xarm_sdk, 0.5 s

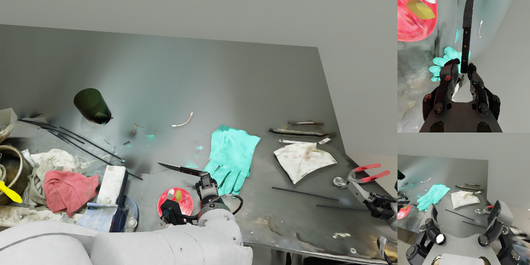R 459 -347 241, 92 26 -28, 26 -96 -5, 120. L 464 24 100, 77 22 -60, 54 29 79, 16. Camera 237 15 738, 50 6 -86, 11 -99 0
right.set_servo_cartesian([459.1, -347.2, 240.8, -170.5, -73.3, 6.0])
right.set_gripper_position(850)
left.set_servo_cartesian([464.4, 23.6, 100.0, 127.3, 6.1, 110.3])
left.set_gripper_position(116)

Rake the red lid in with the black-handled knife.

left.set_servo_cartesian([528.3, 9.8, 102.4, 126.5, 6.5, 108.2])
left.set_gripper_position(0)
